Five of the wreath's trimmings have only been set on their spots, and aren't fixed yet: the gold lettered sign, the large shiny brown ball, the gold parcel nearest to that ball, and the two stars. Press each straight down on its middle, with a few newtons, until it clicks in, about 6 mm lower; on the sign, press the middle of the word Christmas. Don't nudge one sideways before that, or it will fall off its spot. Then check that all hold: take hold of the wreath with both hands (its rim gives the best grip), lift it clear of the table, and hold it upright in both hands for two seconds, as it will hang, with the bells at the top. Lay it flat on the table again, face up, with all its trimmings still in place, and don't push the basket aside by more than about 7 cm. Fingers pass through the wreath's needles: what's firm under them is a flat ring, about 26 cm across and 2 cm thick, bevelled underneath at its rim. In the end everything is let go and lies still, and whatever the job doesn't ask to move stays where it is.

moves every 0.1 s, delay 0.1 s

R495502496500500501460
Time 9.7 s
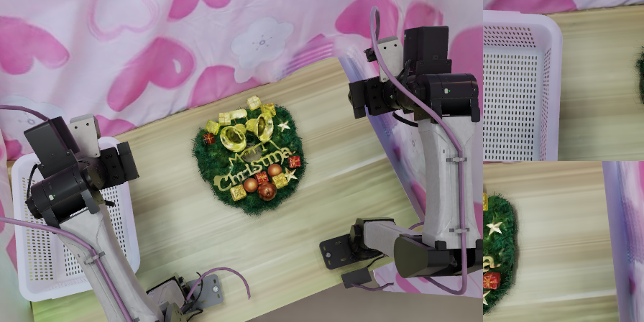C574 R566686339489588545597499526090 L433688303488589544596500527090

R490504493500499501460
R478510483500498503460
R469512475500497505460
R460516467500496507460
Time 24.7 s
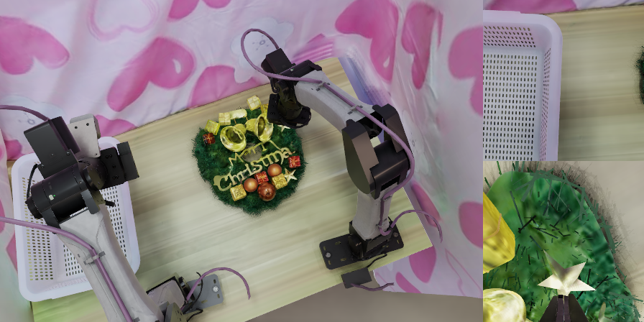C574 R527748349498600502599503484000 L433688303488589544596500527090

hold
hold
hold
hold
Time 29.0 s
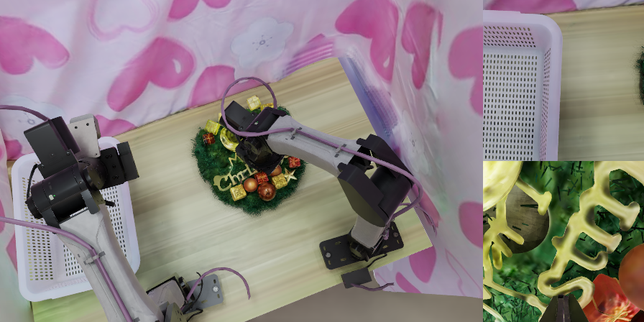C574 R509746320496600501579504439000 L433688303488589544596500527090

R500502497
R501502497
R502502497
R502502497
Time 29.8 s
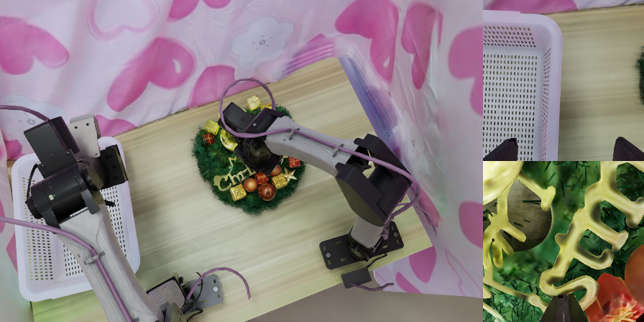C574 R508748320497600500579503439000 L433688303488589544596500527047

R500512502498500497500 L514510508500507495492
R499511503498500497500 L517512511500509493500
R499510503498500497500 L520514513500511492500
R499513503498500497500 L522516515500512491500
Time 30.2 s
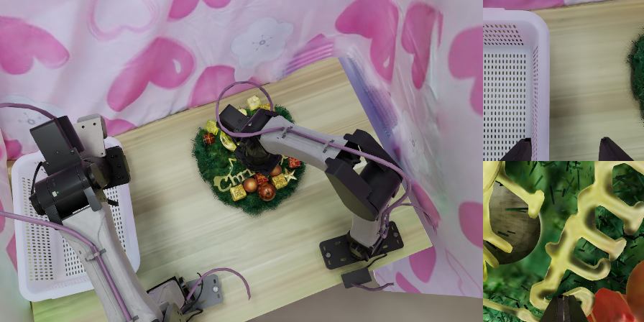C574 R508751320500600497579498439000 L436690304493590543597496523035

R499512503498500498500 L525518517499513490500
R499511502 L526519518499513489500
R499509502 L527520519499514488500
R499507502500500500500 L528522518498514487500
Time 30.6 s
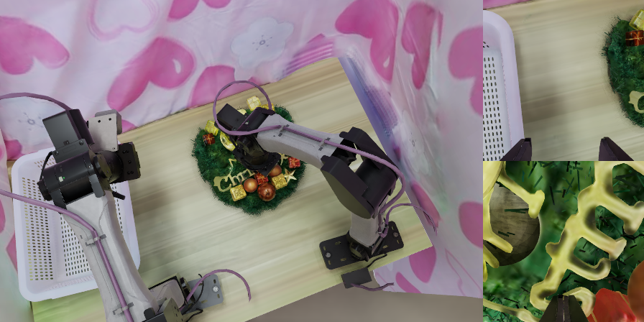C574 R508752320502600496579496439000 L442696308506591541598488512035

R499499502502500502500 L529523518498514486500
R499491502503500504500 L531523518498514485500
R500485503501493507500 L531524517497514485500
R501479504499486510500 L531525517497514484500
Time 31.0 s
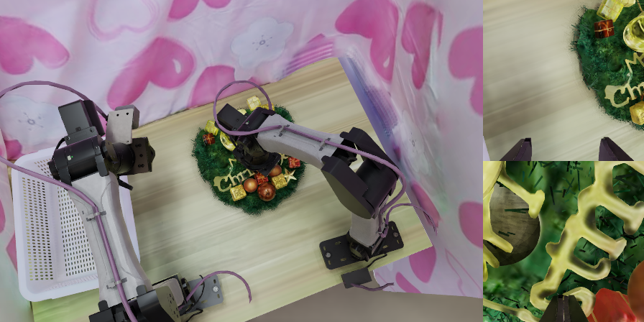C574 R508752320501600496580497440000 L450703313522591536597476501035

R505473506496479513500 L531526516496513483500
R509470509495475514500 L530527515496512483500
R514470510494472515500 L530527514496511483500
R515470510494470516500 L529527513495510482500
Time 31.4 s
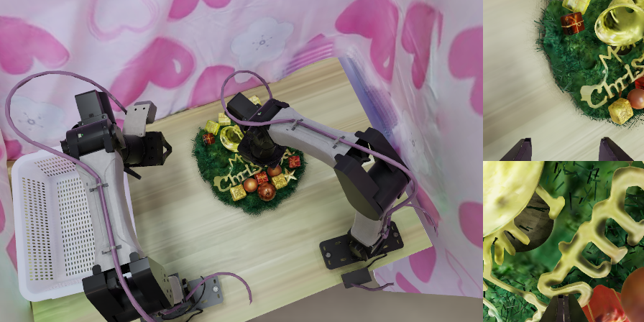C574 R509748322493599493587503450000 L456710317536589528593464494035

R516471512495469519500 L528527512495509482500
R518471513495469521500 L526527511494508482500
R519474514496470523500 L525527509494507482500
R518476514497470524500 L524526507494506482500
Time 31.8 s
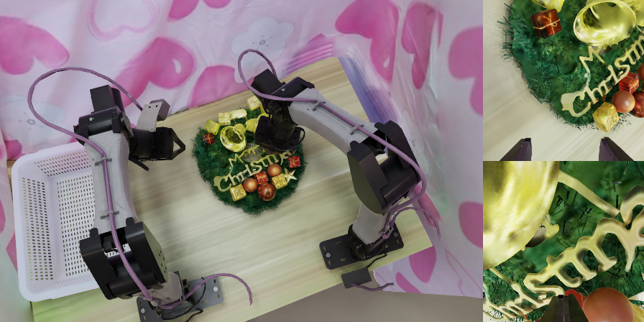C574 R517742328480596481595515473000 L463720322552584518586449489035

R518482512498472525500 L522525506494505482500
R517488511498473526500 L521525505494504483500
R517494509498475526500 L519524503494503483500
R516495510499477527500 L518523502494503484500
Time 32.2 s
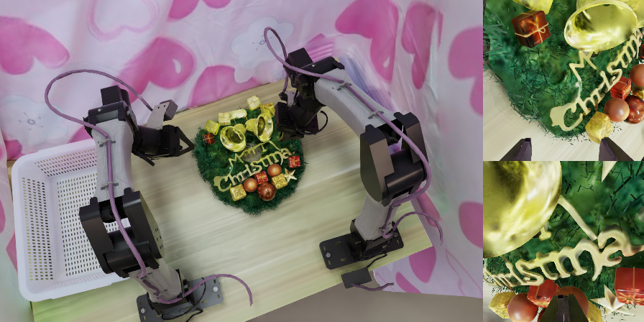C574 R525739334465590474593535493000 L467729325563577511578438490035

R514494510501479528500 L516521501494502484500
R512494510502482529500 L515520500494501485500
R511495509503485528500 L514518500494500485500
R509496507503487528500 L512517499494500486500
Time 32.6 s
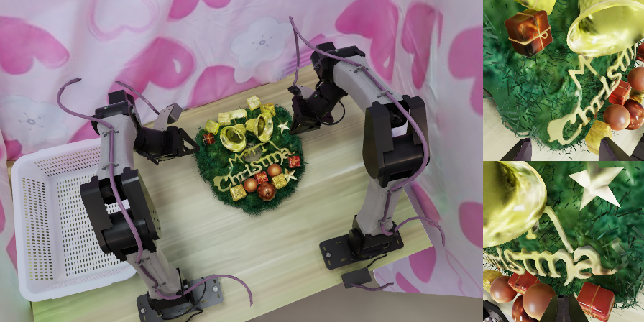C574 R531741339450580467583555507000 L470737326571571506571430493035

R507497506504489526500 L511515498494499487500
R506497506504490525500 L509514498495499488500
R504497505504492523500 L508511498495498488500
R503498504503494522500 L508510497495498489500
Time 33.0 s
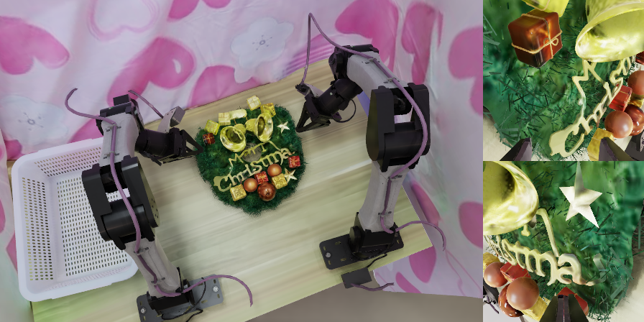C574 R536744342438570464569570516000 L472742326576565503565424496035

R501497502502496520500 L507509496495498489500
R500497501502497518500 L506508496496498490500
R498496501502497516500 L505506496496498491500
R498495501501498514500 L504506495496498491500
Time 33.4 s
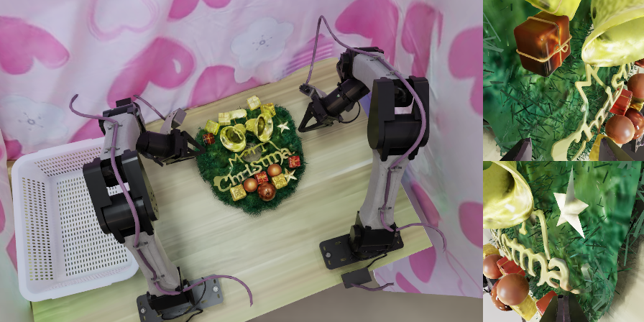C574 R537747343431562462559578521000 L473745327579562503562422498035

R497494501500499512500 L504504495496498492500
R498493500500500511500 L504503495496498492500
R498492500499501509500 L504502495496498493500
R499491500499501508500 L504502495496498493500
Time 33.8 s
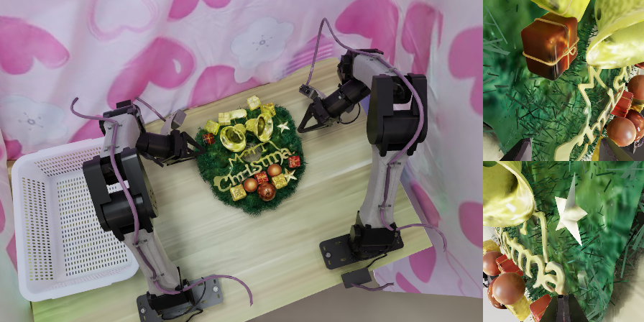C574 R537748343427557462551582525000 L473746327580560503560420499035

R499491500498501507500 L504502494496498494500
R499491500498502506500 L503502494496499494500
R499491500497502505500 L503501494495499494500
R499491499497502505500 L503500495496499494500
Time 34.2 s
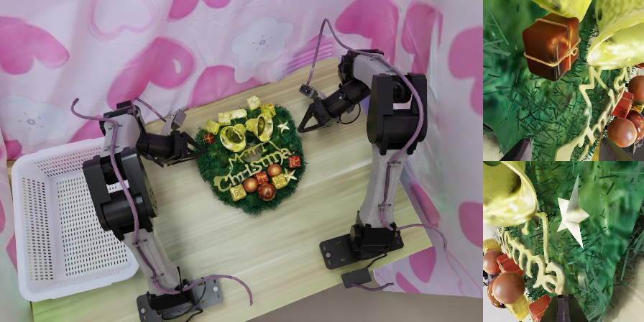C574 R537748343426555462549583526000 L473747327580559503559420499035

R499491499497502504500 L503499495496498494500
R499491499497502504500 L503498495496498494500
R499491499497502504500 L503498495496498494500
R499491499497502504500 L503498495496498494500
R499491499497502504500 L504498495496498494500
R499491499497502504500 L504498495496498494500
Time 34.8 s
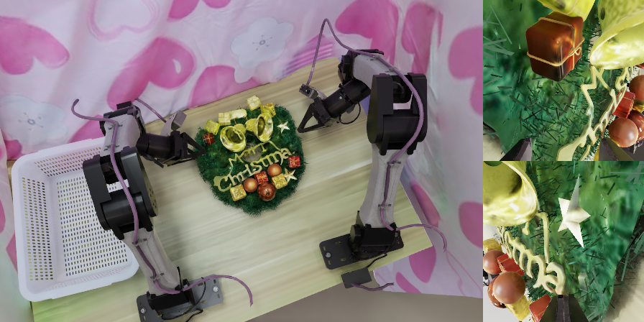C574 R537748343426555462548584526000 L473747327581559503559419499035

R499493500498502504500 L503499495496499495500
R499495500498501503500 L503500494496499495500
R499497500 L503500494495499496500
L503500494496499496500
